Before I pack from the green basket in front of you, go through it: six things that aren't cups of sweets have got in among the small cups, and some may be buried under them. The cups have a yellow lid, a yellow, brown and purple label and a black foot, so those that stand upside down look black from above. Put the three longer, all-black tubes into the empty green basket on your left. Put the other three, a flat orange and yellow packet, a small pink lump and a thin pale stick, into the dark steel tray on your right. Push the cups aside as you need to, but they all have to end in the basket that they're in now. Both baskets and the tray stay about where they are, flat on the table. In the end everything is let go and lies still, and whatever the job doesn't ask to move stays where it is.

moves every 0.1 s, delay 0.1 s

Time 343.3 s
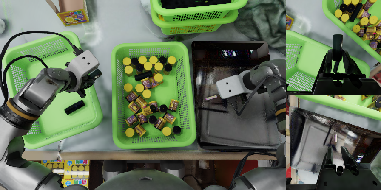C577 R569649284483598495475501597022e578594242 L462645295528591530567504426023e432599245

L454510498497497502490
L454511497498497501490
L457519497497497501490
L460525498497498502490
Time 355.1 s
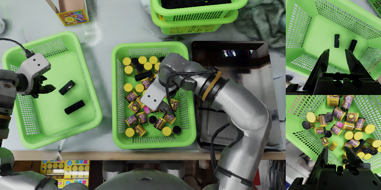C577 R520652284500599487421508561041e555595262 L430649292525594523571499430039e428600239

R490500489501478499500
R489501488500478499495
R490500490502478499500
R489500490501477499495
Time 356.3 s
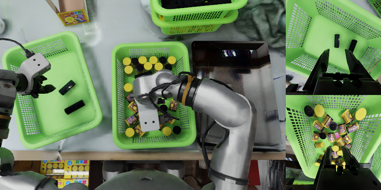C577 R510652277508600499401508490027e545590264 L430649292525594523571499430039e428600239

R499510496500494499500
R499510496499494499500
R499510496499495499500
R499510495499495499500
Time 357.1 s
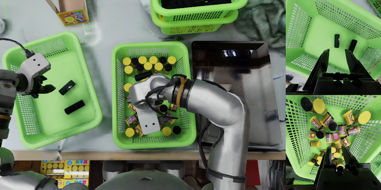C577 R508656276509600502403509478027e543592264 L430649292525594523571499430039e428600239

R502504497
R502504497
R502504497
R501502498
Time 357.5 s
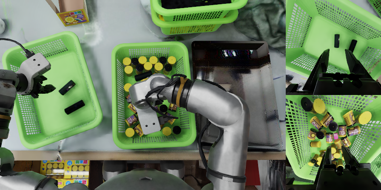C577 R508656276509600501403509478027e543592264 L430649292525594523571499430039e428600239

hold
hold
hold
R499510499500497500495
R499519499501494499495
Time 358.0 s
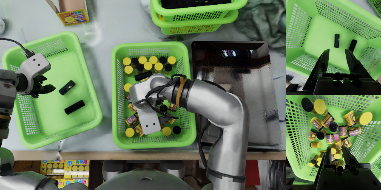C577 R508657275509600500403509477026e542593264 L430649292525594523571499430039e428600239

R500527501502493499492
R502529503502494499492
R503525503502496499492
R504520504502497499492
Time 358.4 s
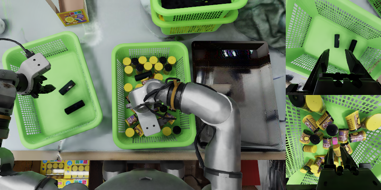C577 R508666274510600501405509471016e541598265 L430649292525594523571499430039e428600239

R503515504502499499494
R502514503
R501508502501499500518
R501504502501499500518
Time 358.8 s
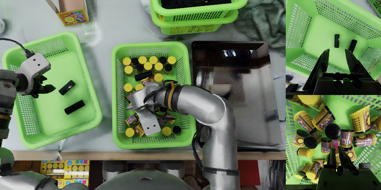C577 R509672275510599502405510469012e540602265 L430649292525594523571499430039e428600239

R501501501501500500511
R502500501
hold
hold
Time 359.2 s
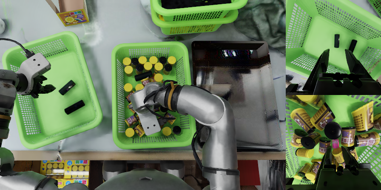C577 R509672276510600503405510470026e540602265 L430649292525594523571499430039e428600239

hold
R501503501
R501507501
R501509501
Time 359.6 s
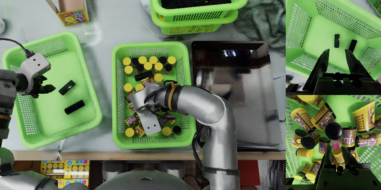C577 R509673275510599503405510469026e540602265 L430649292525594523571499430039e428600239

R500509501
R500506501
R500503500
R500501500500500500495
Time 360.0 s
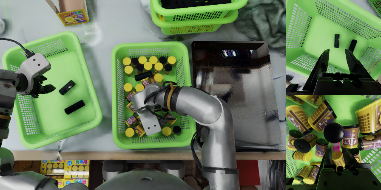C577 R509675276510599503405510469026e539604265 L430649292525594523571499430039e428600239

R500500500500500500495
R500500500499500500492
R499500500499500500492
R499500500500500500492
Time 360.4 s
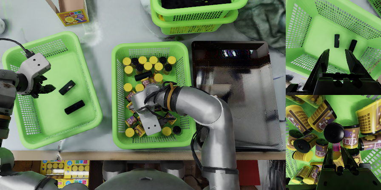C577 R509675276510599503406511469020e539604265 L430649292525594523571499430039e428600239

R499500500500500500492
R499500500500500500495
R500500500500500500495
R499492500500500500506
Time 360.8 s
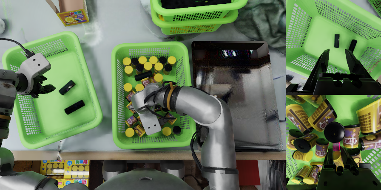C577 R509675276511599503406511469018e539604265 L430649292525594523571499430039e428600239

R499483500
R499470499e509486500
R497462497e511482500
R504461498
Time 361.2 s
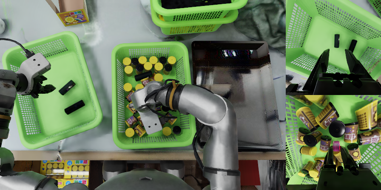C577 R510669277512599504405512470019e541601265 L430649292525594523571499430039e428600239

R511464498
R510478498
R501489496498498502500
R497496497
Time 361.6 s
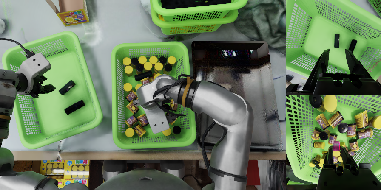C577 R514659277512599503405512470019e546595264 L430649292525594523571499430039e428600239

R498497499
R498497500
R497497500
R498498500
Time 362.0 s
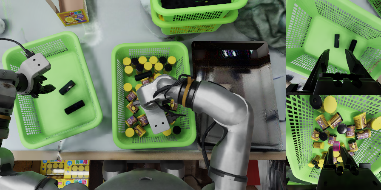C577 R513659276511599503406511469019e546595264 L430649292525594523571499430039e428600239

R499498500
hold
hold
hold
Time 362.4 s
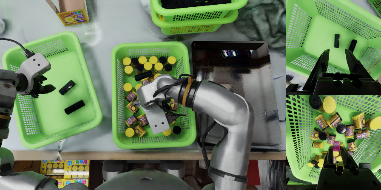C577 R513659276510599502406510469019e547594264 L430649292525594523571499430039e428600239

hold
R512495500
R523490501
R533486500
R535486498
R537485498500499500500
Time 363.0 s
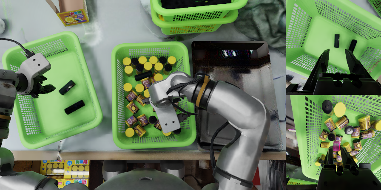C577 R522655277510600502405510471019e553591262 L430649292525594523571499430039e428600239

R524491498
R525492498
R530492497
R540489497501500499500
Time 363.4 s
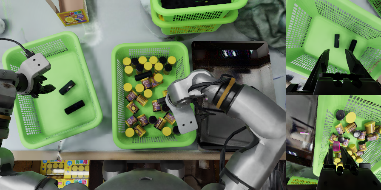C577 R532650276509600502405509471019e561589257 L430649292525594523571499430039e428600239

R527493497
R527499496500499498500e516505487
R532503496e518508485
R542504495501501498500
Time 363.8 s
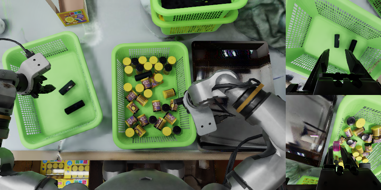C577 R543648275509600502404509472019e569588252 L430649292525594523571499430039e428600239

R528502497
R527510497 L507499502501501500500
R529518495500500498500 L514499504501503501500
R538523494500501497500 L519498505501504501500
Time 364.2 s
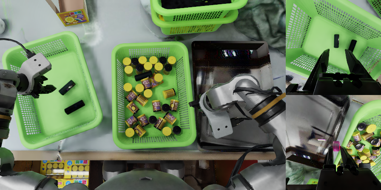C577 R553650273509600502404509473019e574590246 L431649292525594523570499429039e428600239

R526515498501500497500 L515498504501503500500
R524519499501500497500 L521498505501505501500
R524525497501501498500 L530497507501506501500
R531532495501502497500 L537497508502508502500
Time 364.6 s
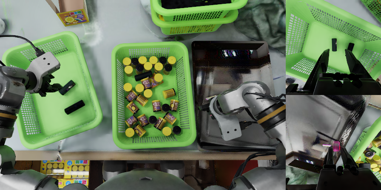C577 R562657271510599502404510474019e578593243 L438649294524594522566500425039e428600240

R522520500502501497500 L525498505501505501500
R514518501 L527498504501506502500
R510521500 L534497506502507502500
R510525498 L540496506502508502500
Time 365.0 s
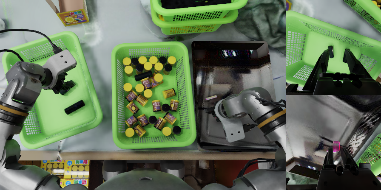C577 R568665271512599503404512475019e579597241 L448648296524595521560503420039e431600244

R507521500 L540496505502508502500
R506516500 L540496505502508503500
R504514498 L539497504502508503500
R505511497 L540498503503508503494e518508519
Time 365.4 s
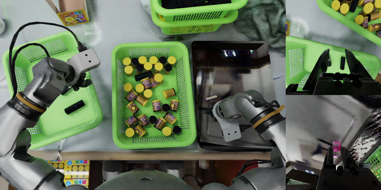C577 R569671271511599504404512475019e579600241 L462647297523595520551506414039e435601250

R505508497 L539499503503507503494e519509518
R505506496 L538499504504508503500
R505506495498501498516 L534503505504506504500
R505506495498501498516 L536506505505507504500
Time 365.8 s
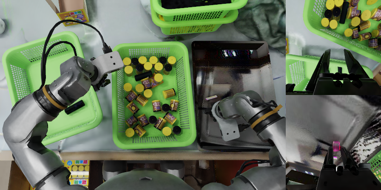C577 R569672272511599504404512475021e579601242 L476648297523595519542508409033e442604257

R505505495498501498511 L537508505505507503500
R505504495 L532514506505506503500
R504503495 L529520506504505503500
R504503495 L524521504504505503500
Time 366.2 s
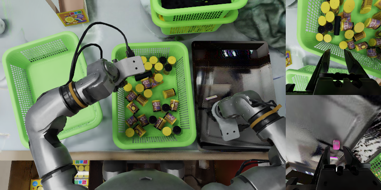C577 R569673272512599504404513475034e579601242 L490653298522595521533513406033e451607262

R502490496 L512512504503503503500
R501478497 L503504504503501502500
R499466498500499501500 L501500503
R497464498 L502499502
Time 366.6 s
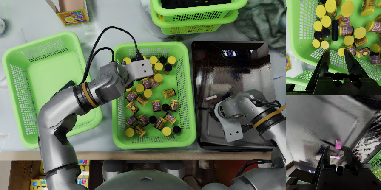C577 R571668271514599503404515476034e579599241 L493657299520596522530515406033e455610263

R496467498 L502499501
R495473498 L502499501
R497483498
R498486499
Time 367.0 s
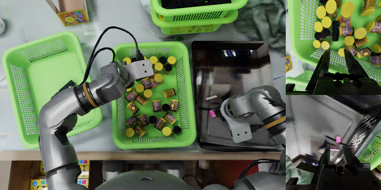C577 R570658271514599504404514475034e580593239 L494657299520595523530516406033e455610263

R498487500
R498486501 Le499494501
R499489499 Le499493501
R500491498 L501501498
